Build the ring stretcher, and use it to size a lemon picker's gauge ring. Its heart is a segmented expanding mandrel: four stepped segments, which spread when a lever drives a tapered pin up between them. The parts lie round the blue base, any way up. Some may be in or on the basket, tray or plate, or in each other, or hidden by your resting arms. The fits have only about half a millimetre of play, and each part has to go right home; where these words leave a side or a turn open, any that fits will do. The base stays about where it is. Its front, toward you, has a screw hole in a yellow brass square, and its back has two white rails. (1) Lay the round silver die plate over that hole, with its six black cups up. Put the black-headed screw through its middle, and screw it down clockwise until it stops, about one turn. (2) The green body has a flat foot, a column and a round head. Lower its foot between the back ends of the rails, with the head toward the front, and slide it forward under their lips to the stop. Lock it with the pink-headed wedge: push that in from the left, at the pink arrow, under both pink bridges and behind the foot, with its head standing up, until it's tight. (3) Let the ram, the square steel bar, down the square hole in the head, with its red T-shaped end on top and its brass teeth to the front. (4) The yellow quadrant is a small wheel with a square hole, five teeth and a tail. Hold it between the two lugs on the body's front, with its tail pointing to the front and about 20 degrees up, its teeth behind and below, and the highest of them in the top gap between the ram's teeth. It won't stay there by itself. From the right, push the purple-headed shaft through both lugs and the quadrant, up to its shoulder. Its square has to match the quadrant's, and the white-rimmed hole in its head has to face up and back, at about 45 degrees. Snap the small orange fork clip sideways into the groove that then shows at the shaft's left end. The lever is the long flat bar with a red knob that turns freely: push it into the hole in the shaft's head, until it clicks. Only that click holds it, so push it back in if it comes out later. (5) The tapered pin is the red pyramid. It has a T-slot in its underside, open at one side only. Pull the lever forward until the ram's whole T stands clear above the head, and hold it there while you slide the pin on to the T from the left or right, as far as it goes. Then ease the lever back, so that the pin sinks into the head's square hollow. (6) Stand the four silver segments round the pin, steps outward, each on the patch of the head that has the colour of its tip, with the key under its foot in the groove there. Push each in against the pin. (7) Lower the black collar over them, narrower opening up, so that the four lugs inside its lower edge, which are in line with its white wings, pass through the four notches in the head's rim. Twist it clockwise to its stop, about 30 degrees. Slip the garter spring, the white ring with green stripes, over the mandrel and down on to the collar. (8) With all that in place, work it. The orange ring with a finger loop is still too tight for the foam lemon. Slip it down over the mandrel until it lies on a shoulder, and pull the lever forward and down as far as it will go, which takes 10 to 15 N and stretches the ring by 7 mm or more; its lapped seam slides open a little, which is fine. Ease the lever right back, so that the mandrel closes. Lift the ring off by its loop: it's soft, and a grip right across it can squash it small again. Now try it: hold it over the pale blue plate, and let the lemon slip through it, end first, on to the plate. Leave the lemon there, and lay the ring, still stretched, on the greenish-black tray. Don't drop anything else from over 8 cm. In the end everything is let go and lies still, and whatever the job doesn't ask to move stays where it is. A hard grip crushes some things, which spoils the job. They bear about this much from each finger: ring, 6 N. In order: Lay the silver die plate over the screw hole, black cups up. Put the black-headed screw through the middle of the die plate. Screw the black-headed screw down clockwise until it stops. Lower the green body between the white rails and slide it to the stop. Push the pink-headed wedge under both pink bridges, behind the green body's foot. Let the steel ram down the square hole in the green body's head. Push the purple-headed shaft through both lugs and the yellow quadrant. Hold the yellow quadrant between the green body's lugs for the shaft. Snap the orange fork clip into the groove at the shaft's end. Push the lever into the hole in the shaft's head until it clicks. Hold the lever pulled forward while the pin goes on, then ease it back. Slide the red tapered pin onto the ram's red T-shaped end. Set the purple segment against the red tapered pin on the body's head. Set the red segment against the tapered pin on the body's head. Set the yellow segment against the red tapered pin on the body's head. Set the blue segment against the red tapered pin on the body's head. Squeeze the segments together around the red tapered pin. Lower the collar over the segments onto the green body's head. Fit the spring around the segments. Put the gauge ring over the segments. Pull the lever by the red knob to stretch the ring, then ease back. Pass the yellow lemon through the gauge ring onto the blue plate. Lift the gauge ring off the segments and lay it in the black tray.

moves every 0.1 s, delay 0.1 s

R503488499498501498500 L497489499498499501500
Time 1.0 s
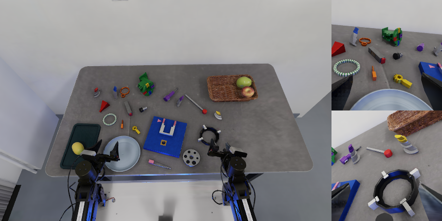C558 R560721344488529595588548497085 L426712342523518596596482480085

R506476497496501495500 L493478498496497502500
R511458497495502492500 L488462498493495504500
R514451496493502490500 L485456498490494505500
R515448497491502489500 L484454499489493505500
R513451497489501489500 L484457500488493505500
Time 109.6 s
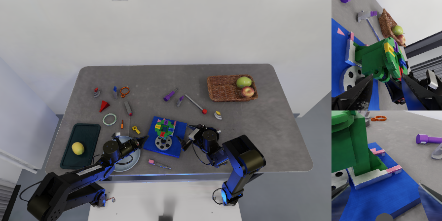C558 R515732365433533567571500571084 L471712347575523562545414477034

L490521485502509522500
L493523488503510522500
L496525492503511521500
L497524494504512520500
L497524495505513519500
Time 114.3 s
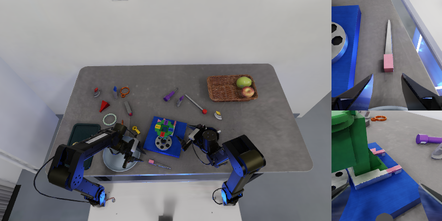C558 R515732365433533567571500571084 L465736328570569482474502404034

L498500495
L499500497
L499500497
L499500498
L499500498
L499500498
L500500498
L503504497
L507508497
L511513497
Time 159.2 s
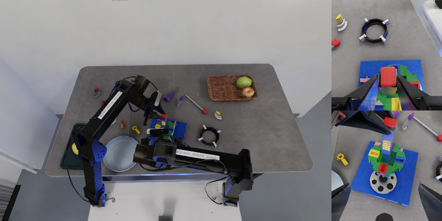C558 R491686333500570572600500501084 L492690362568573488476506403022

L505498489493502496490
L506497490494502496490
L506498490494502497490
L506498490494502497490
L506498490494502497490
L506498490495502497490
L506498490495502497490
L505498490495502497490
L505498490495502497490
L505498490495502497490
L505496489495502497490
L505494489496502496490
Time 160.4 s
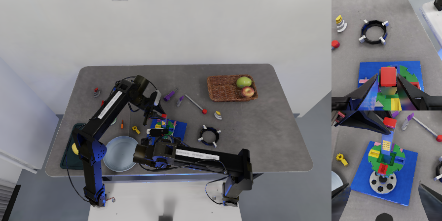C558 R491686333500570572600500500084 L492690362569571486476505403022

L504494488497502497490
L500492496
L498491501503500498490
L498491503504500498490
L498493502503500498490
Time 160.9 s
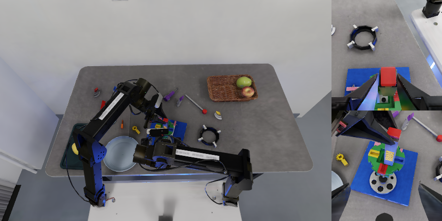C558 R491686333500570572600500500084 L494690356569569479473498404022

L499493503503500498490
L499493503503500498490
L499493503503499499490
L499493503503499499490
L498493504504500498490
L498493504504500499490
L498493504503499499490
L498493504503499499490
L498494505504499498490
L498494505504499498490
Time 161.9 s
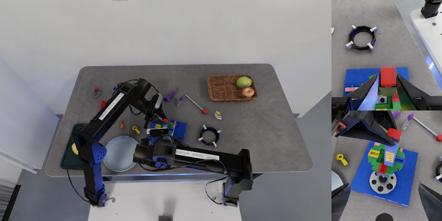C558 R491686333500570572600500500084 L494690355569569479473498404022

L499493506504499498490
L499493506504499498490
L499493506504499498490
L499493506504499498490
L498493506504499499490
L498493506504499499490
L499495504503500499490
L499496504
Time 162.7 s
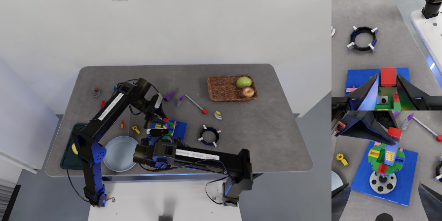C558 R491686333500570572600500500084 L494690356570569479473499404022

L499496504
L499496504
L499497503
L499497503
L499498504
L499498504
L499498504
L497498507502499499490
L495499510502498499490
L496499509
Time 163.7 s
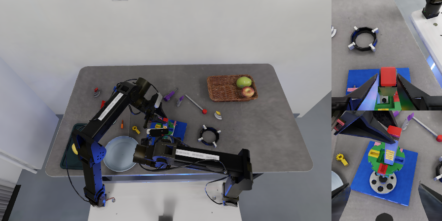C558 R491686333500570572600500500084 L494689356570569480473499404022

L498500508502499500490
L499501508501499500490
L498502509
L497502507
L497502506501498500490
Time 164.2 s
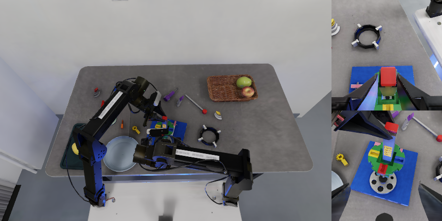C558 R491686333500570572600500500084 L493690359570569481475499403022

L498503505
L499502504
L499499504
L498497503
L498497503
